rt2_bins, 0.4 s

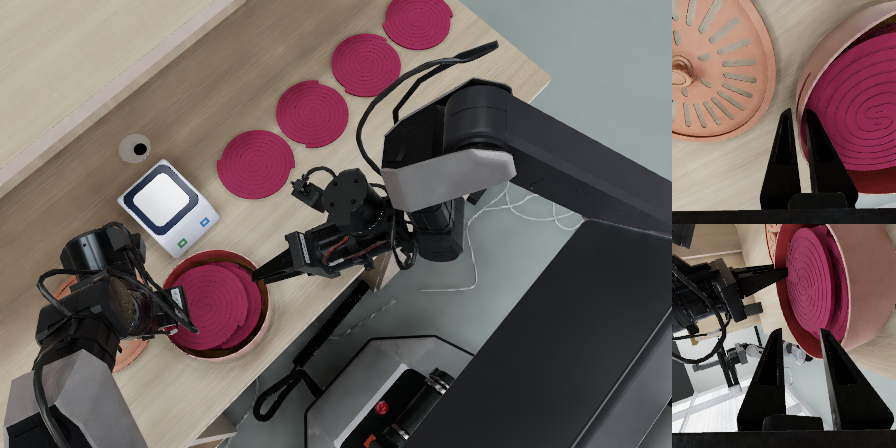R 359 -9 99, 52 75 -41, -23 -33 -91, 26. L 444 127 50, 12 -9 -99, -56 -83 1, 7. Camera 171 62 856, 21 -24 -95, -75 -66 0

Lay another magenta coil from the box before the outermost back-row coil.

0 129 136 123 130 128 129 193 128 128 128 128 128 128 244
